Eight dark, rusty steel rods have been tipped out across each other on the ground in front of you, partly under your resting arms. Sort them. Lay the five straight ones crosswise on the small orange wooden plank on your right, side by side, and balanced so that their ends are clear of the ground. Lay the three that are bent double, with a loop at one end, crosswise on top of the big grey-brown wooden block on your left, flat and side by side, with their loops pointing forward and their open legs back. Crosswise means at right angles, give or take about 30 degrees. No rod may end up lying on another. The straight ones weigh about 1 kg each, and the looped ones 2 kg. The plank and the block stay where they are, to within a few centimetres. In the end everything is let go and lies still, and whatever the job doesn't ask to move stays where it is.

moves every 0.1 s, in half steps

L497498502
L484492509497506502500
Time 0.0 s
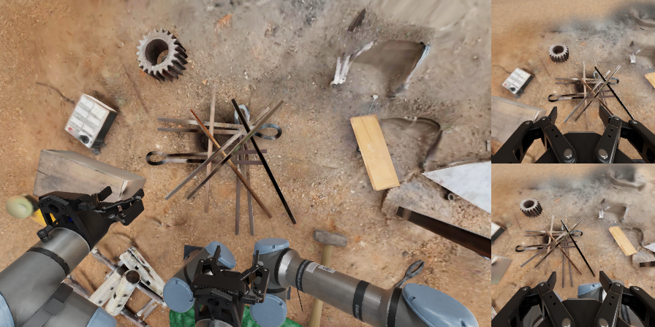C581 R475629202503589546600499494087 L403629235501588547600502495087

L466484521494512505500
L442474536489522506500
L414468552486530508500
L389466568482538509500
L361468582479546508500
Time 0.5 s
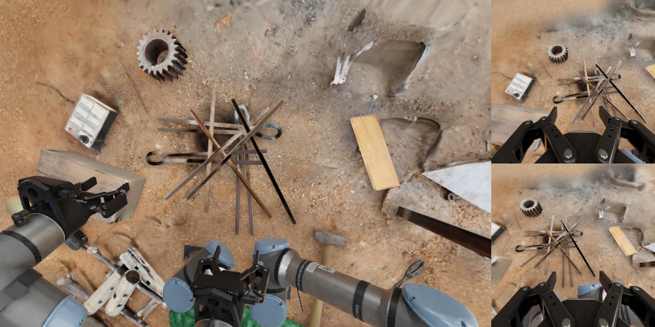C581 R475629202503589546600499494087 L395626240503590543599504485087

L336476595477554510500
L314488605476562508500
L294506609476568505500
L278526611477572502500
L268550611477576500500
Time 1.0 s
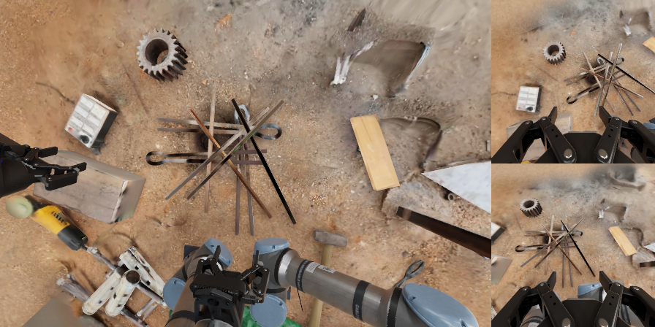C581 R475629202503589546600499494087 L369624255510595529589504455087

L320546583483558498500
L319566578486560495500
L317584572487560492500
L306606571487566490500
L301626564489568488500
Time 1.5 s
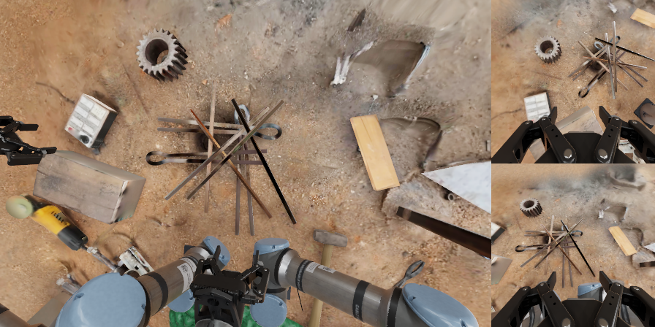C581 R475629202503589546600499494087 L337635269521597514567497426087

L306638555492566486500
L324644545494562485500
L345640534495556484500
L370628523498550484500
L396610515499540486500
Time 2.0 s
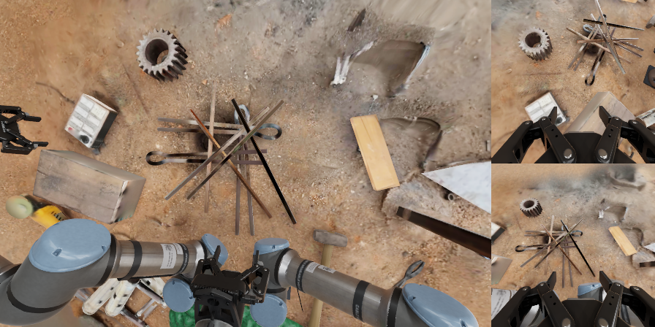C581 R475629202503589546600499494087 L311655276531595503540490409087

L427582510500530490500
L454554505500518493500
L474532502499510496500
L486518501
L493510500
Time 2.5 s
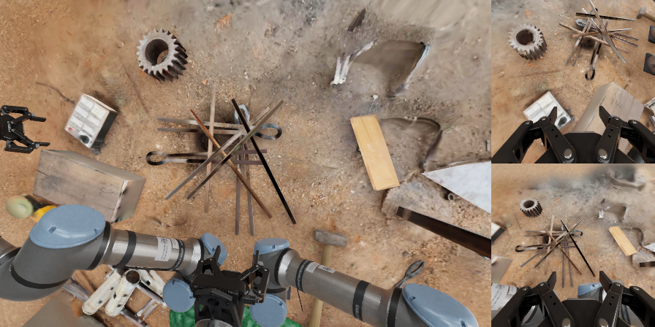C581 R475629202503589546600499494087 L304663277534594500531488406087

L496506501
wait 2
R497500500
R487504500498502501500
R472508499497506502500
R452516499494510502500
R431526502491514504500
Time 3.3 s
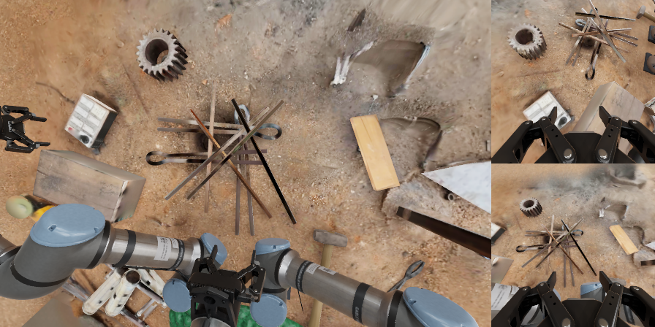C581 R473629202503589546600500493087 L304663277535594499530488406087

R413536508489518506500
R398548517486522508500
R386562531486526511500
R379578546484528512500
R377594562484530515500
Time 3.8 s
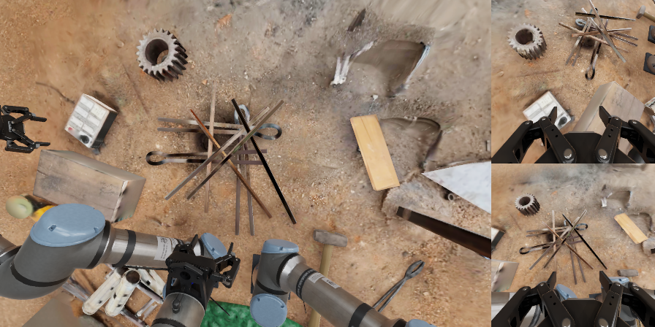C581 R457637205504592538598503481087 L304663277535594499530488406087

R380610580482532516500
R387624600483534518500
R402638616484534519500
R418650631486536521500
R440662640487536522500
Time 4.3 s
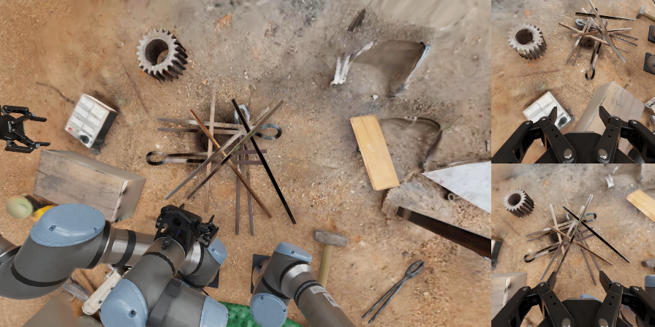C581 R440655220502595530593510463087 L304663277535594499530488406087

R463670648488534524500
R486674648489534526500
R508674647491532524500
R530672640494532525500
R547666630495530524500
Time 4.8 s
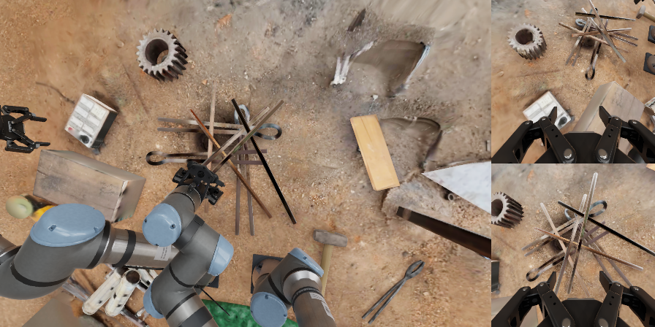C581 R438681241494597525583519447087 L304663277535594499530488406087

R560658617497528522500
R568646601498526521500
R572632586499522518500
R571616572499520516500
R566598555500516513500
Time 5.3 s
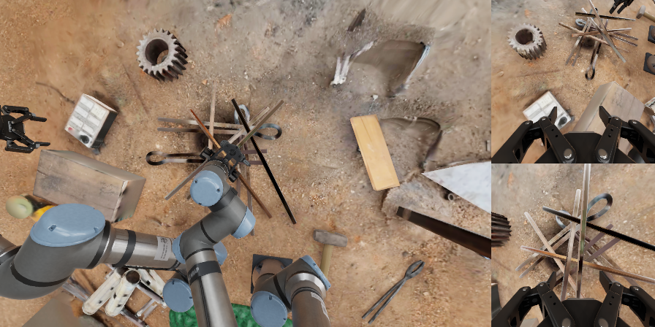C581 R447702256487596525573526437087 L304663277535594499530488406087

R556578541501514512500
R543556528500510507500
R528536517501506504500
R517520510
R509510506
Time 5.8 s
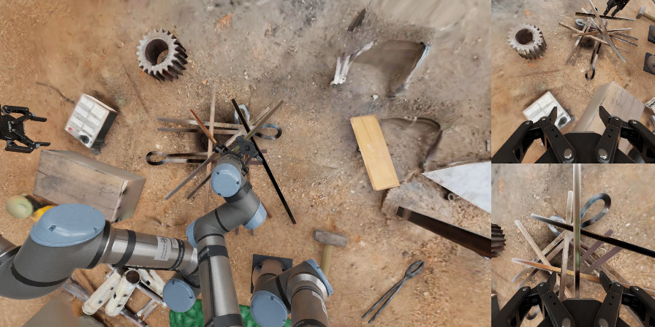C581 R453710261485595526569529433087 L304663277535594499530488406087

R504506502
R503504500
hold
hold
hold
R500510503500500500460
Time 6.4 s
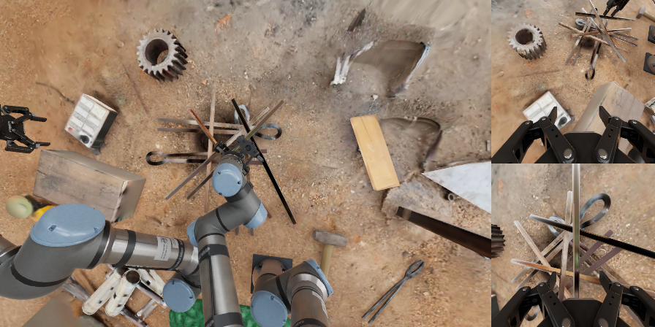C581 R453711261485595526569529433087 L304663277535594499530488406087

R496516505500500500460
R495524506500500500460
R493528508
R493532508500500500474
R492532509500502500490
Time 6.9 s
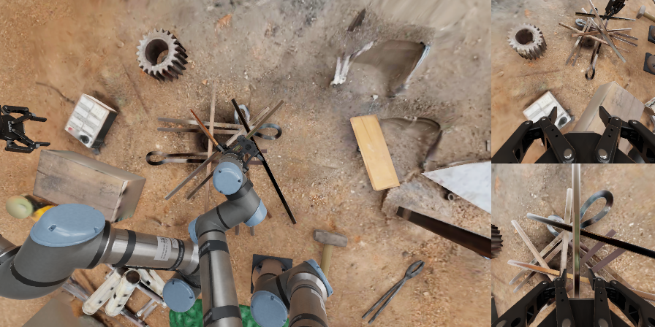C581 R453714262485595526568529433048 L304663277535594499530488406087

R492532509
R492532509
R493532508
R493530508
R495526506
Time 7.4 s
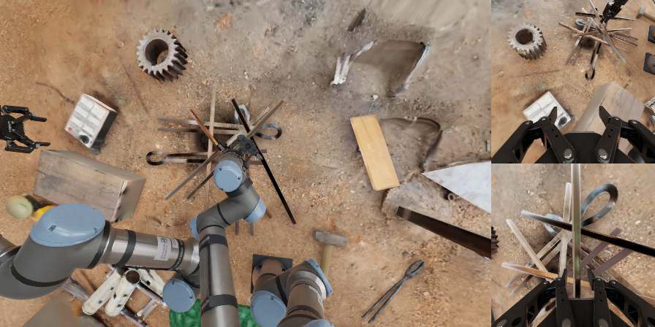C581 R452719263485595526568529433046 L304663277535594499530488406087

R495522506
R496518505
R496516505
R498512504
R498508504
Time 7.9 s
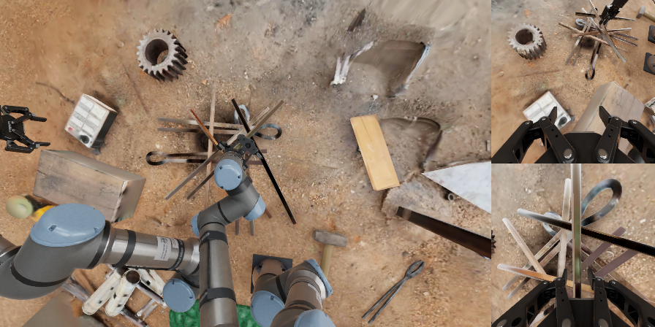C581 R451722264485595526568529433046 L304663277535594499530488406087

R498504501
hold
R498500501500500500460
R498500501500500500460
R498500501500500500460
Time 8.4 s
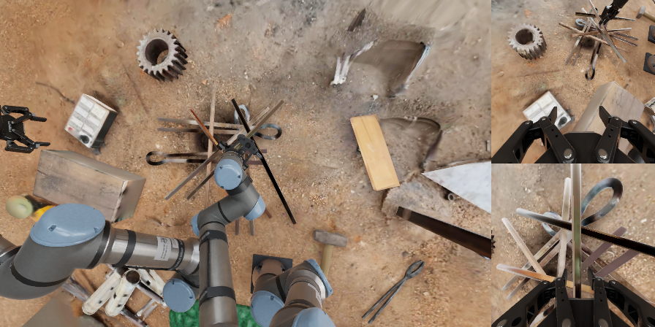C581 R451722264485595526568529433046 L304663277535594499530488406087

hold
R498500501502500499470
R498500501500500500482
R498500501502500499482
R500500500500500500482
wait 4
R500494500
R500490500
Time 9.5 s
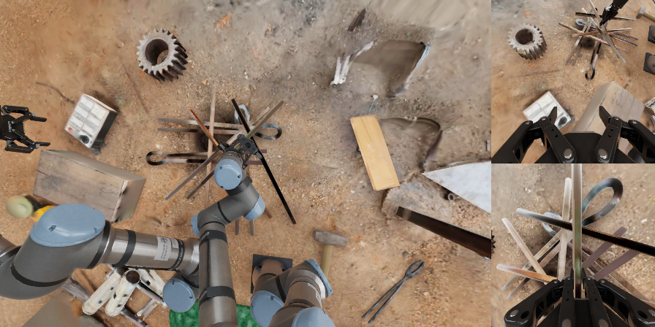C581 R451722264485595526568529433018 L304663277535594499530488406087

R500478500
R500466500
R498442504
R498424504
R498402504492500496490
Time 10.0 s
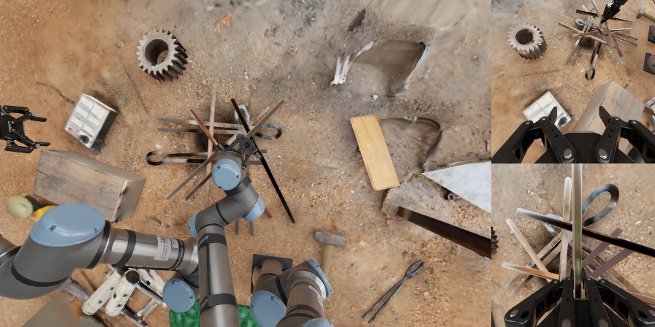C581 R451717263485596525568528432018 L304663277535594499530488406087

R498386501482500489490
R500380500472500483490
R502378499466500481490
R502388499462500479490
R502398496460500477490
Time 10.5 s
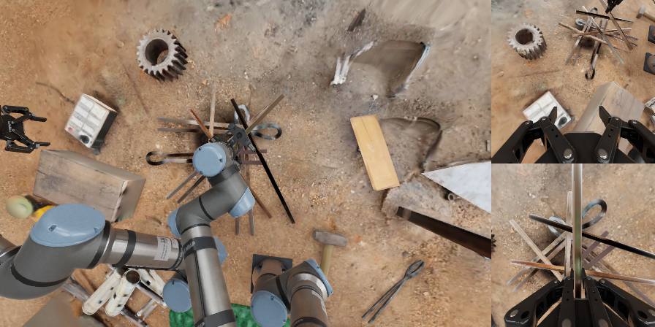C581 R451701263494599511570512429018 L304663277535594499530488406087

R502424499470500483490
R502450499479500488490
R500470500488500494490
R500484500495500496490
R498490501
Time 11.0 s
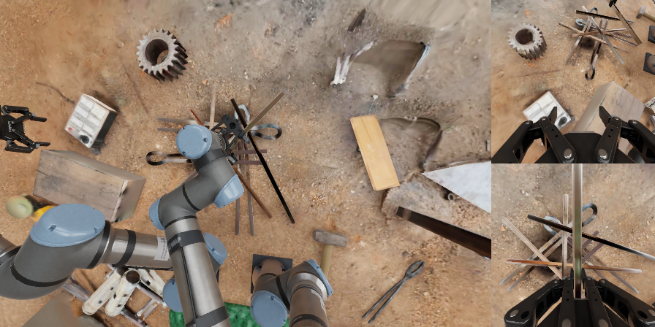C581 R452694263500600500570500429018 L304663277535594499530488406087

R498494501
R500496503
R500496503
R500496503
R508498507
R536502518500502500490
R580510533500508500490
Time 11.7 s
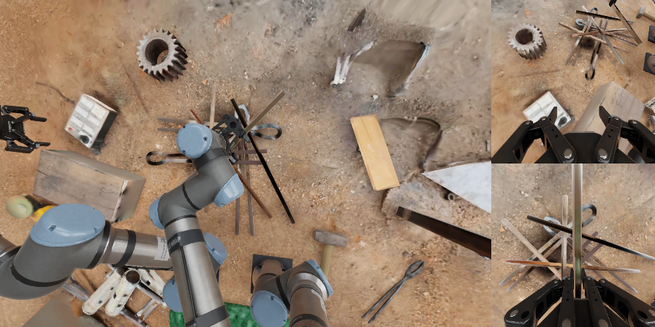C581 R453694264500600499570499429018 L304663277535594499530488406087

R634522549500512500490
R693532560501518502490
R751542564503524500490
R709534548503520500490
R747542540502524499490
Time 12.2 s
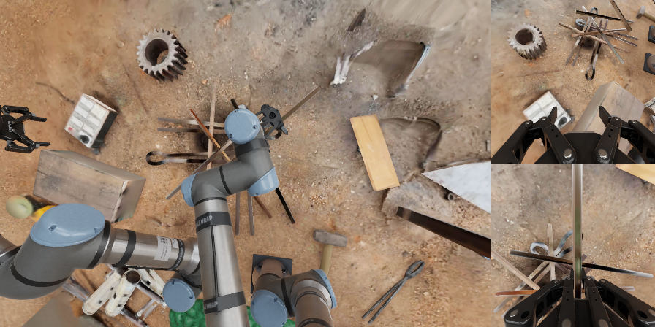C581 R481699272500600499563500422018 L304663277535594499530488406087

R784548522500526500490
R732538513500522500490
R776546495500524500490
R704534489500518500490
R750542467500522500490
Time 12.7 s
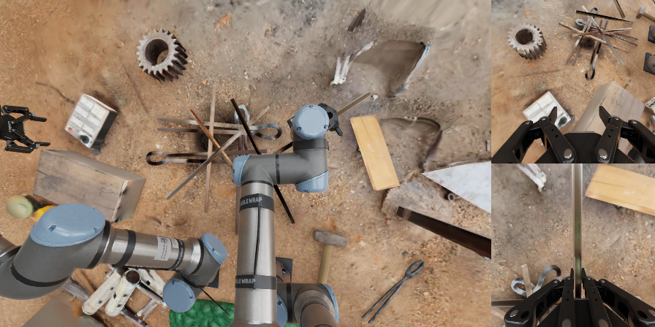C581 R518705273500600499554499416018 L304663277535594499530488406087

R789550439502526499490
R738540444503522500490
R768548417503524500490
R694534432502518499490
R718540407500520500490
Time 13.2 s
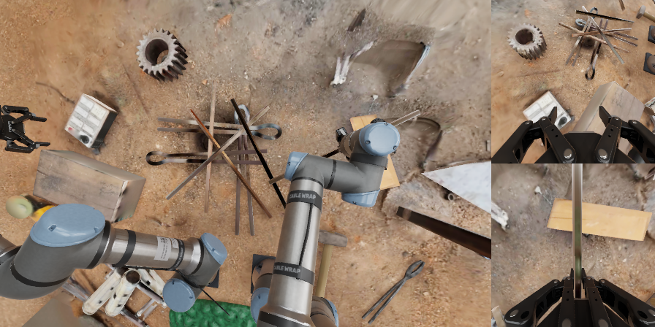C581 R555712264500600500543500410018 L304663277535594499530488406087

R730544383500522500490
R686536401500518500490
R689538386500518500490
R674536382502518499490
R658532387502516499490
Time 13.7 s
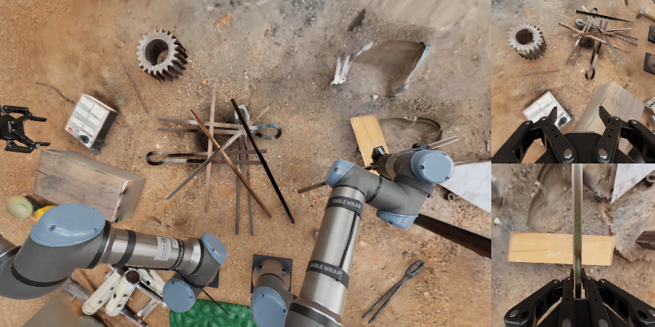C581 R584718248500600499534499406018 L304663277535594499530488406087

R624526405502514499490
R584516435502510499490
R550508460
R527504480
R514500492
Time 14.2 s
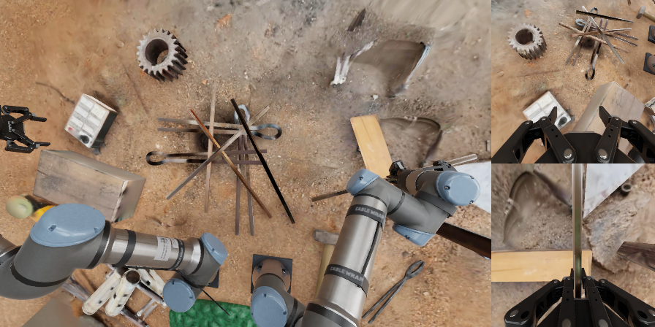C581 R597721238500600500529500404018 L304663277535594499530488406087

R506500498
hold
R498498504
R496498505
R496498505
R496508505
R496518505
R498528504
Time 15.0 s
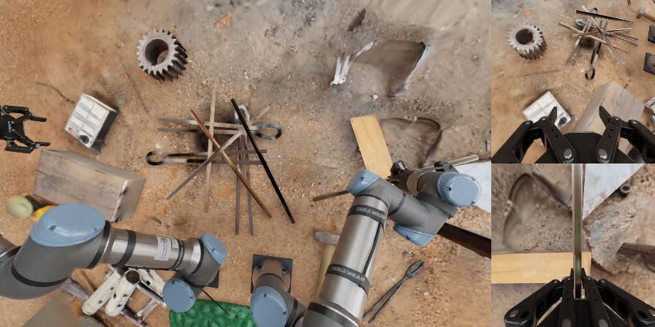C581 R597722238500600500529500404018 L304663277535594499530488406087

R497536500
R499536498
R499534498
R499528498
R499524498
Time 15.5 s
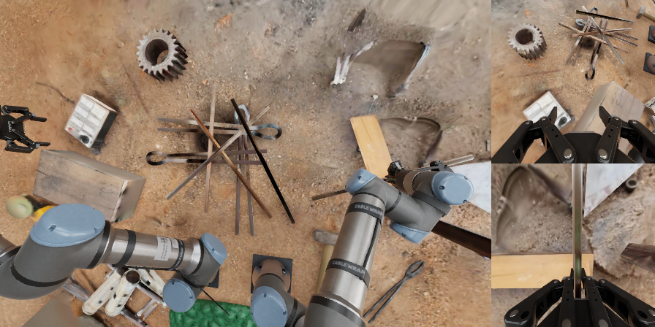C581 R597726238500600500529500404018 L304663277535594499530488406087

R499518498
R499514498
R499510498498498501518
R499506498498498501518
R499504498498500501518
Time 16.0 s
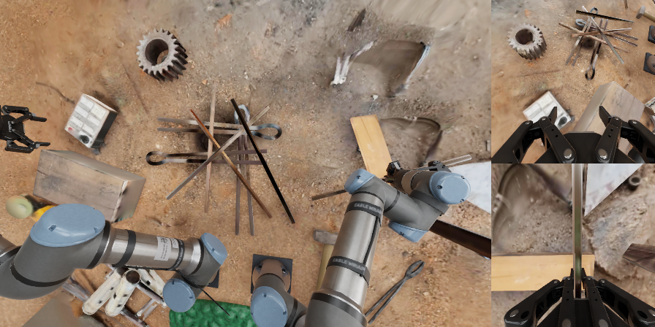C581 R597728238500600500529500404021 L304663277535594499530488406087

R499502498498500501518
R499502498500500500511
hold
R499494498
R498486497
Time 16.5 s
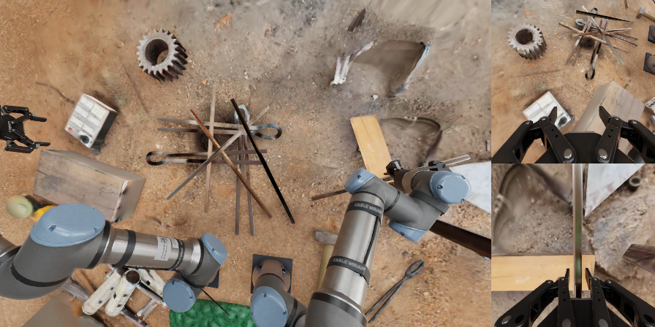C581 R597728238500600500530500404036 L304663277535594499530488406087

R498464497498500501510
R498444497498500501510
R499410498498500501510
R499382498500500500510
R499400498
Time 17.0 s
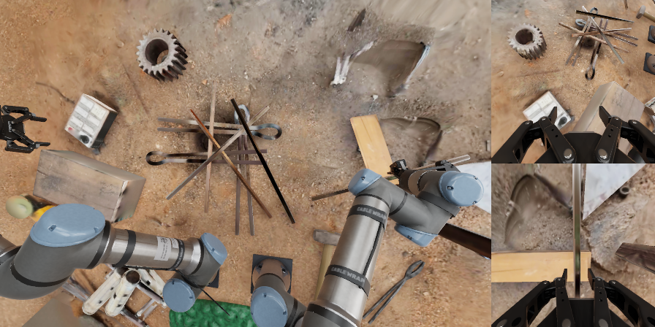C581 R597720238500600500530500404046 L304663277535594499530488406087

R499426498
R498456497
R498478497
R499492498
hold
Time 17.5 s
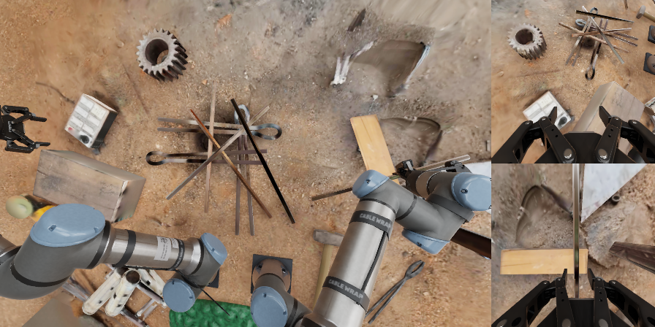C581 R597710238500600500530500404046 L304663277535594499530488406087

R499506498
R499508498
R499508498
R499508498
R488508507498494501500
R456510528500480500500
R403510558502458499500
R340510587504434499500
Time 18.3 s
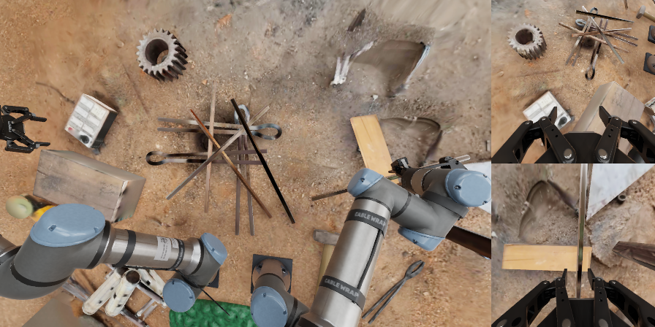C581 R594710240500600500534500406046 L304663277535594499530488406087

R277508610508408497500
R310508590506422498500
R267508590508404497500
R228510581508390497500
R276508561508408497500
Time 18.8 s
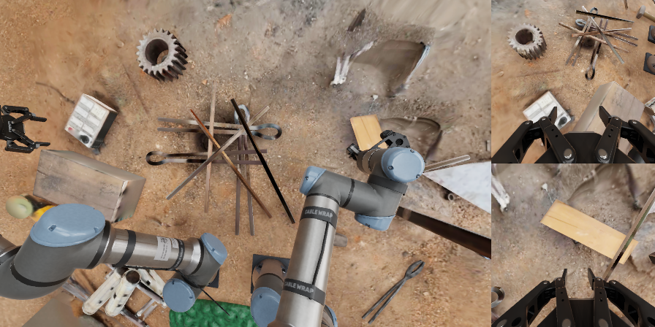C581 R560711255501600504575502434046 L304663277535594499530488406087

R237510550508392497500
R212512529509382496500
R266512518508404497500
R244514499509392496500
R240514480510388497500
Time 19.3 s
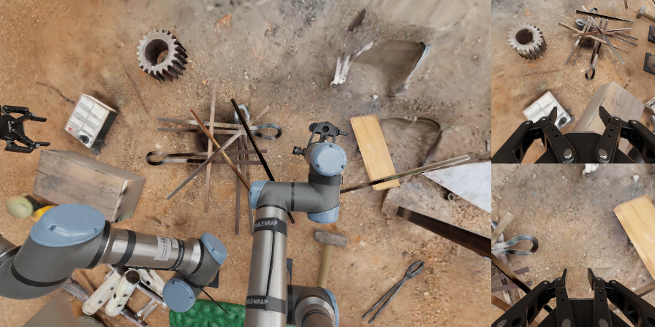C581 R521712261499600509598502483046 L304663277535594499530488406087

R295512476509412498500
R292514463509408498500
R310514453509414498500
R327514450508418497500
R361512454506434498500
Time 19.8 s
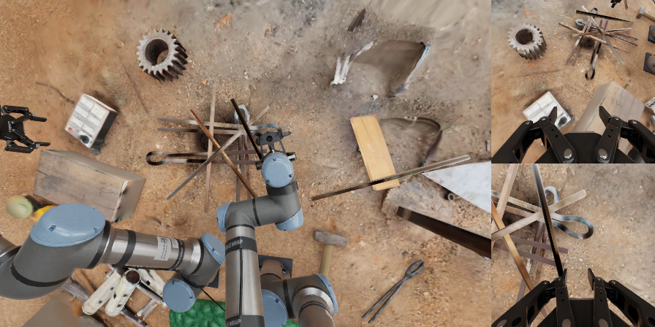C581 R491714255495599512595501530046 L304663277535594499530488406087

R408508467504454499500
R446506478502474499500
R472504489500486500500
R485504494500494500500
R493504498
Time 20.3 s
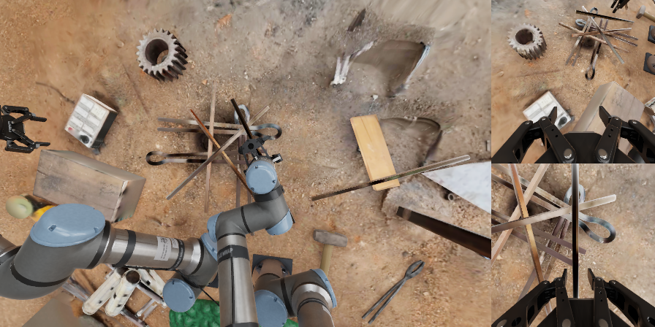C581 R482714252494599513590500544046 L304663277535594499530488406087

R498504497
R499504498
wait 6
R500512500
R498520501
R500526503
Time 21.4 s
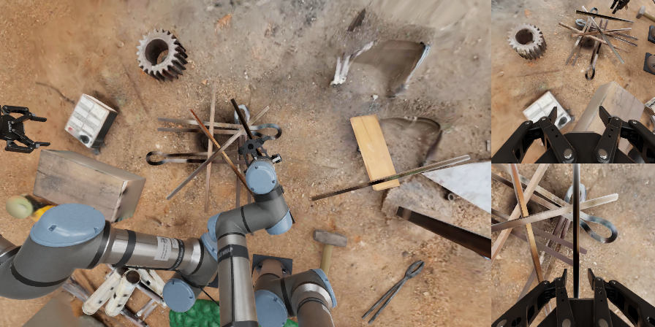C581 R481715252494599513590500544046 L304663277535594499530488406087

R498530504
R498534504
R498534504
R498536507
R498536507
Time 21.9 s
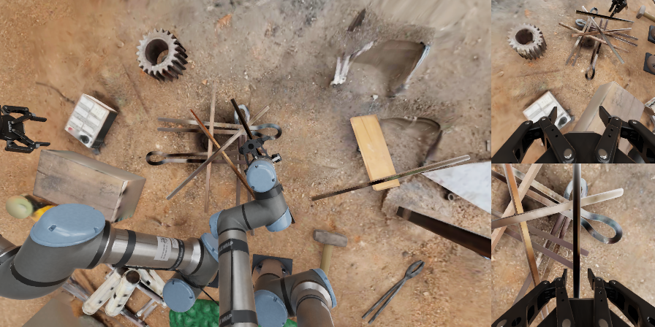C581 R481720253494599513590500544046 L304663277535594499530488406087

R498534507
R498532504
R498528504
R500524503
R500518503
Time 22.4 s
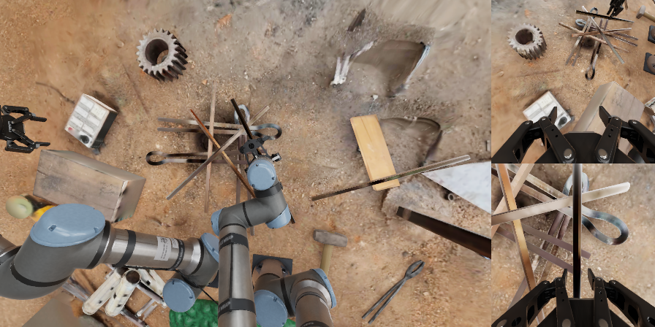C581 R481725253494599513590500545046 L304663277535594499530488406087

R500514503
R498510501
R498508501
R500506500
hold
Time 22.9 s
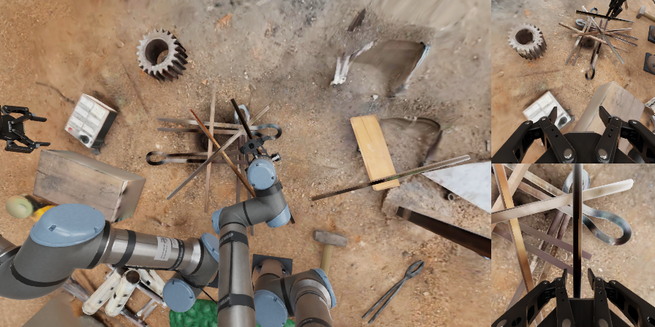C581 R480727254494599513590500545046 L304663277535594499530488406087

R501502502500500500460
R501500502500500500460
R501500502500500500460
hold
R501498502500500500470
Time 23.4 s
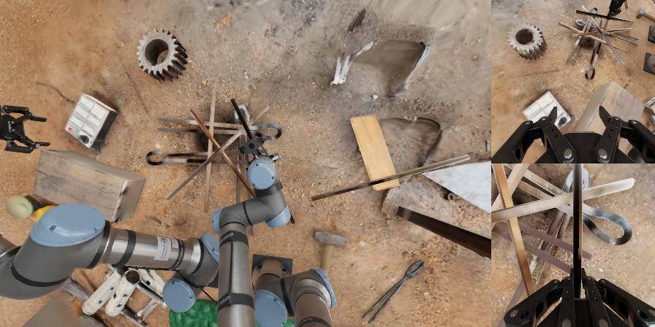C581 R480727254494599513589500545018 L304663277535594499530488406087

R501498502500500500482
R501498502500500500482
R501498502500500500482
hold
hold
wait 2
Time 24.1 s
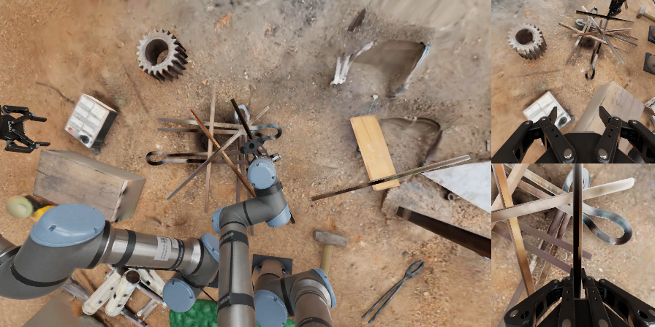C581 R481727253494599512589500545018 L304663277535594499530488406087

R500494503
R498488501
R498476501
R498466501
R498446501
R498430501
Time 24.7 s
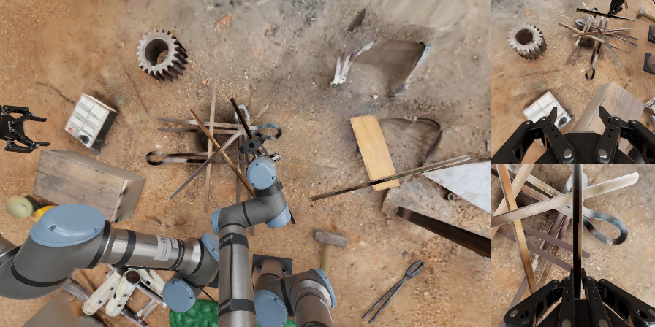C581 R481723254494599512589500545018 L304663277535594499530488406087

R498408501496500498490
R499392498492500496490
R499380498487500492490
R499372498484500492490
R500368497481500492490
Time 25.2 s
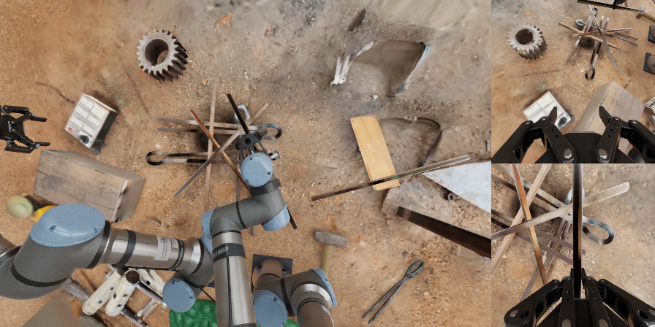C581 R481708254496600507589500545018 L304663277535594499530488406087

R500366497480500490490
R500398497484500492490
R499430498491500494490
R499460498495500496490
R499478498
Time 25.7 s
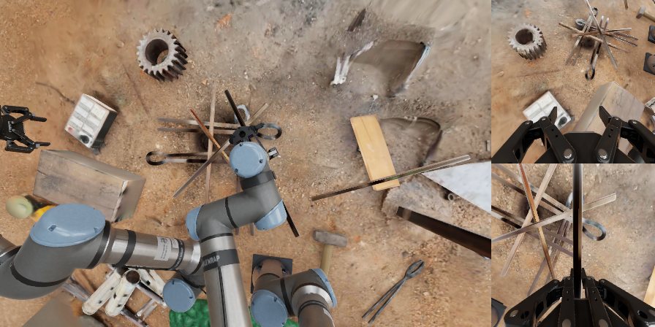C581 R481695253500600500590500545018 L304663277535594499530488406087

R497490500
R497494500
R497496500
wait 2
R510500507500506500490
R545508524500524500490
